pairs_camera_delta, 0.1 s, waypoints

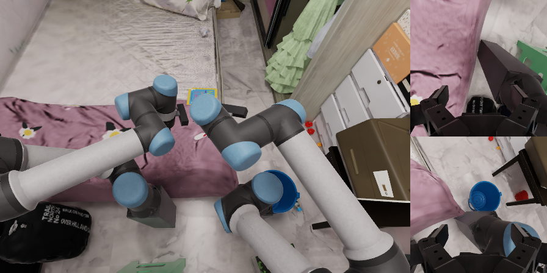R 116 29 735, 41 33 85, 84 21 -49, 85. L -171 13 876, -17 61 77, 28 78 -56, 85. Camera 1557, 0 -47 -88

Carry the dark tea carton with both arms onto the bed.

R: position x=-8 y=+84 z=-29 rotation rx=+3.8 ry=-4.5 rz=-11.6 | L: position x=+36 y=+70 z=+14 rotation rx=-3.4 ry=+1.7 rz=+11.7
